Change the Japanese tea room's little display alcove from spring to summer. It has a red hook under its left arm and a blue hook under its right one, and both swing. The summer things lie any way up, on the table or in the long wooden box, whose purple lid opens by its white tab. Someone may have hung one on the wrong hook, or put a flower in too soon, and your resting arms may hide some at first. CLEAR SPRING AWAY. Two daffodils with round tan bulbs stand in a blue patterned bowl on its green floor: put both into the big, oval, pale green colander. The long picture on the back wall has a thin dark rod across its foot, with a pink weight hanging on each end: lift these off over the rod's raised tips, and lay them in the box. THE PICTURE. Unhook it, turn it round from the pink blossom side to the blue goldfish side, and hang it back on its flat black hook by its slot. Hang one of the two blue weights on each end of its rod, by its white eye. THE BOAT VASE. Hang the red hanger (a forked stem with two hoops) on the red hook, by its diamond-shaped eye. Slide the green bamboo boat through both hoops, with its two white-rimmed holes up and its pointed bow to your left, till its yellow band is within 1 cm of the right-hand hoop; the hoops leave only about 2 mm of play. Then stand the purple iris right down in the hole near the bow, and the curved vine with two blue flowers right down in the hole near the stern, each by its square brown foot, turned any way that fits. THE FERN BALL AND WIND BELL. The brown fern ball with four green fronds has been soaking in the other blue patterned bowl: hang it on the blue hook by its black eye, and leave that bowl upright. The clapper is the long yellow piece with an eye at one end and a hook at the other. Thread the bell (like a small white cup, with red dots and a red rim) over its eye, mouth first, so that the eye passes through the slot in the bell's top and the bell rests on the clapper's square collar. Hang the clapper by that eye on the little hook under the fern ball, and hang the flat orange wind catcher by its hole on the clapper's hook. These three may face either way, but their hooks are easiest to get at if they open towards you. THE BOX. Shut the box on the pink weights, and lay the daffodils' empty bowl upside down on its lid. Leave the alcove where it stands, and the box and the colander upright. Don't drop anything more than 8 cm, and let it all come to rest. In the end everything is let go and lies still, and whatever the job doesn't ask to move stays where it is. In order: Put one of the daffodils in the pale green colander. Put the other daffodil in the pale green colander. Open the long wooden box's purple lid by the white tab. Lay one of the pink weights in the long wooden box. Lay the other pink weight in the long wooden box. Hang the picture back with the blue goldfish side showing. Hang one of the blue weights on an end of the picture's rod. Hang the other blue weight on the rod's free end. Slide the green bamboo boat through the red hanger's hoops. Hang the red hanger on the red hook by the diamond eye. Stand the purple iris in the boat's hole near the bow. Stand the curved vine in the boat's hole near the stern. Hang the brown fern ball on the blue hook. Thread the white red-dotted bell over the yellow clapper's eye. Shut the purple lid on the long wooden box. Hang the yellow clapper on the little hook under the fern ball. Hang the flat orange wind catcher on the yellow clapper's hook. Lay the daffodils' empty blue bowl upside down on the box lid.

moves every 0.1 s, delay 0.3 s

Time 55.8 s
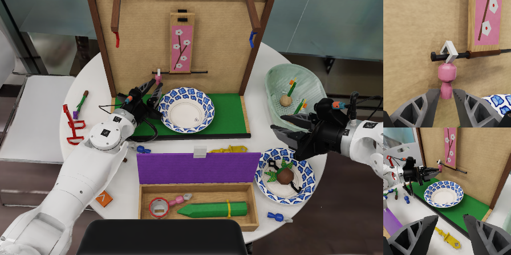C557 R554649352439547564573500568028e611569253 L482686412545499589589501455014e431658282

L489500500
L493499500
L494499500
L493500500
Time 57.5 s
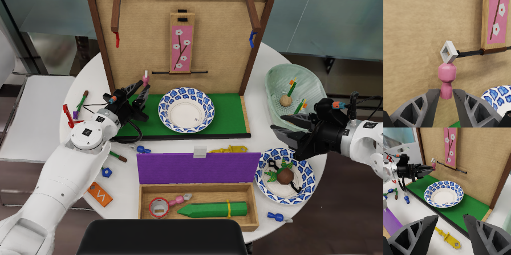C557 R554649352439547564573500568028e611569253 L470685407550505586586507449014e420656278

L492488482499507508490
L497487481499507507490
L497487472497511510490
L496487480499508507490
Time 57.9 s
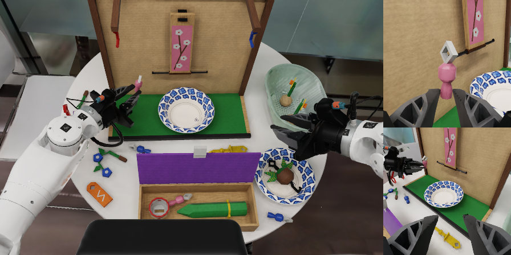C557 R554649352439547564573500568028e611569253 L467680399558514580579515440014e408653273

L500487479499507507490
L502488470497510510490
L501486477498508507490
L503487477498508507490
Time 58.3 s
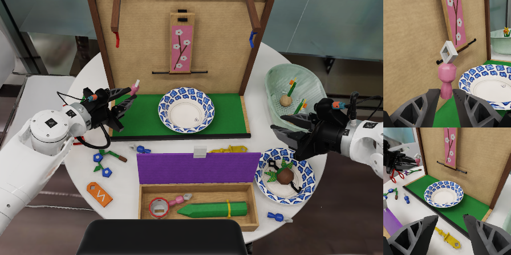C557 R554649352439547564573500568028e611569253 L467676389565524572569521430014e399647269

L505488470497510509490
L505487475498509507490
L507488475498509507490
L508489470497510509490
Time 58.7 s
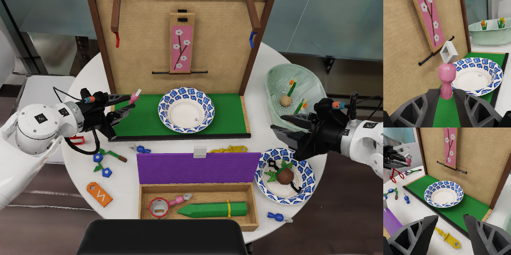C557 R554649352439547564573500568028e611569253 L467671378571536561556525421014e392641267

L508489475498509507490
L509490475498509507490
L511491470497510509490
L511491474498508508490
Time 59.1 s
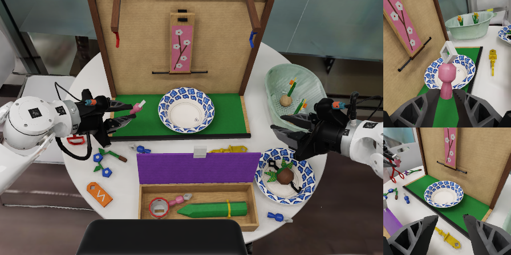C557 R554649352439547564573500568028e611569253 L470666367574545550542527413014e386635267

L512493474498509508490
L513494469497511509490
L511494476498508507490
L513497476498508508490
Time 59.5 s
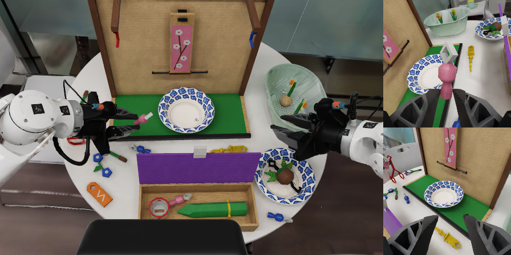C557 R554649352439547564573500568028e611569253 L475663355573557537527526407014e384630268

L515499470498511510490
L514497477499509507490
L514501478498509508490
L516504472497511510490
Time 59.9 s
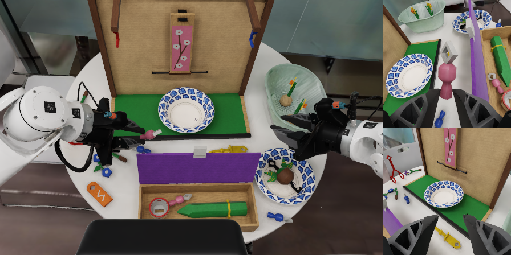C557 R554649352439547564573500568028e611569253 L480662344570567525510525404014e384627273

L514502479498508507490
L513506480499508508490
L515511474498510511490
L513507481498508507490
